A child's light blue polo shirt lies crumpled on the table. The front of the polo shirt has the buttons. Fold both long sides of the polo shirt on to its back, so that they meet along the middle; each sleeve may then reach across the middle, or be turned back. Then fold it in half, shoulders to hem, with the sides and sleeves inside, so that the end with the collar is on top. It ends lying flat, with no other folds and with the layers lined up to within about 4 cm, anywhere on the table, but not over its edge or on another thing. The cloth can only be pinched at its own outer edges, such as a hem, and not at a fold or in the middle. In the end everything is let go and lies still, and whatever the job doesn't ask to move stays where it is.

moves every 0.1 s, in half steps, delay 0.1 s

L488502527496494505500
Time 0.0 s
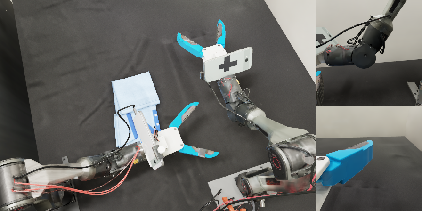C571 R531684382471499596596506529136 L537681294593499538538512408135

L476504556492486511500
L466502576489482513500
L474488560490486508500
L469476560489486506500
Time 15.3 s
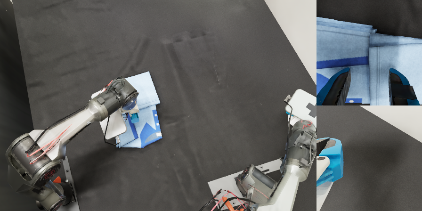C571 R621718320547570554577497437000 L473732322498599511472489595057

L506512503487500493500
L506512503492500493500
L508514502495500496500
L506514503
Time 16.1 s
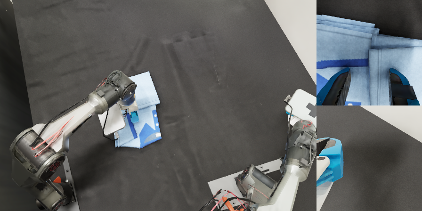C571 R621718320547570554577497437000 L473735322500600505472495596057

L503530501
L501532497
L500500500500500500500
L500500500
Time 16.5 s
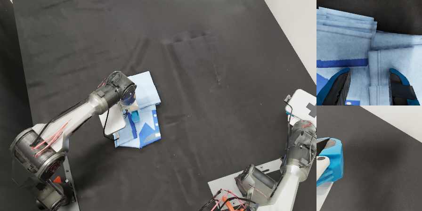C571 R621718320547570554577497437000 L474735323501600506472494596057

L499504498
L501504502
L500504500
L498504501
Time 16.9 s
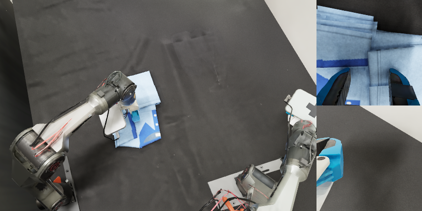C571 R621718320547570554577497437000 L474735323501600507472494596057

L498504501
L500504500
L501504502
L499496498497500499500
L497490495493500499500
L500490496493500499494
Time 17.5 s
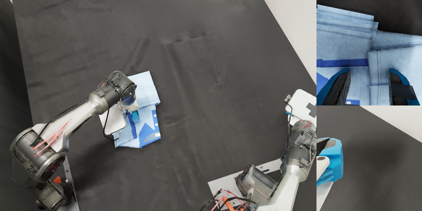C571 R621718320547570554577497437000 L473735323501600506472495596057

L500492500496500497494
L504494503498500496488
L505494504501500497488
L505494504501500497488
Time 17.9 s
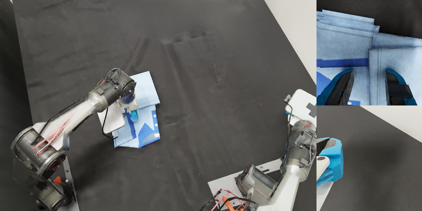C571 R621718320547570554577497437000 L472734323500600503472497596044

L506496506501500497488
L505496504501500497488
L505496504501500497488
L504498503499500498488
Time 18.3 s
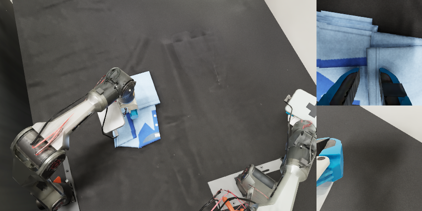C571 R621718320547570554577497437000 L473734323501600504472497596026

L504498503499500498488
L503498501500500500489
L500498500500500500492
L500500500500500500493
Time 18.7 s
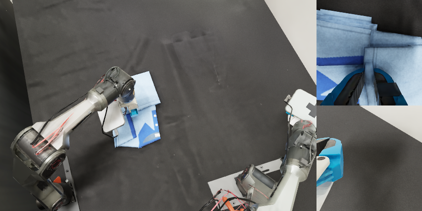C571 R621718320547570554577497437000 L473734324501600503472497596011

L500500500500500500495
L500500500500500500495
L500500500500500500504
hold
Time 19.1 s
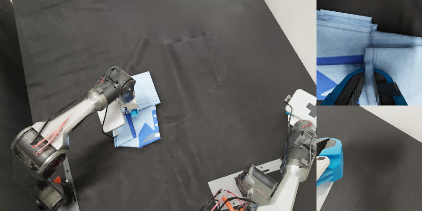C571 R621718320547570554577497437000 L473734323501600503472497596011

hold
hold
L512472498512508493500
L522446495525518486500
L531424494533524482500
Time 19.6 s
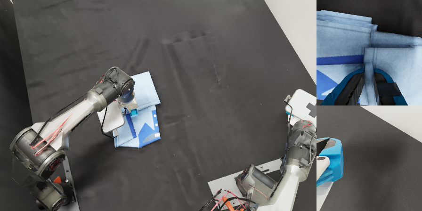C571 R621718320547570554577497437000 L473732323503600505473496596011

L539416497539528479500
L540414498538532481500
L540416498540534485500
L544416501536536491500
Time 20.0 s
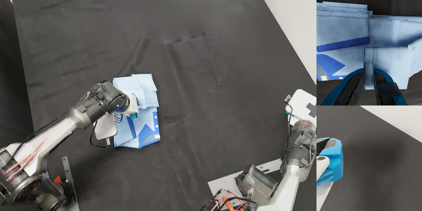C571 R621718320547570554577497437000 L478720321515597521486481597011

L546418504535538497500
L547416506535540501500
L550410509536542503500
L552406508536542503500
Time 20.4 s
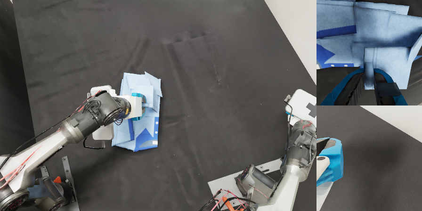C571 R621718320547570554577497437000 L485709321522592532505466594011

L550406507535542506500
L549408505533542507500
L549406505533542507500
L549406505534542504500
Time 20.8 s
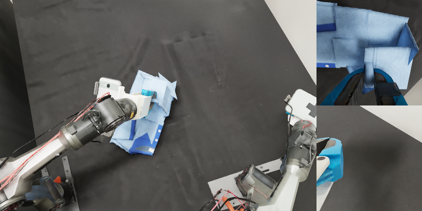C571 R621718320547570554577497437000 L494697322527587540528453584011

L550404504535540501500
L555400504536540494500
L559394504535538490500
L565384505537540484500
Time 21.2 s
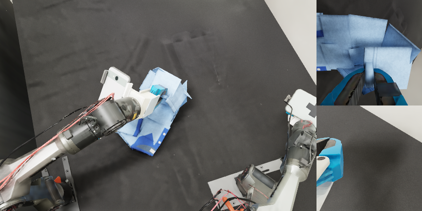C571 R621718320547570554577497437000 L501685322535582546546442568011

L570378503537540480500
L572376499535540476500
L572376499534538474500
L569374501534538474500
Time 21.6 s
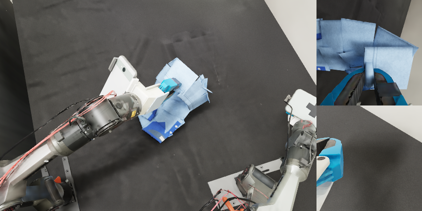C571 R621718320547570554577497437000 L512671323551571548554430546011

L567372502536538473500
L565372503537538475500
L567374502535538476500
L567378502534536474500
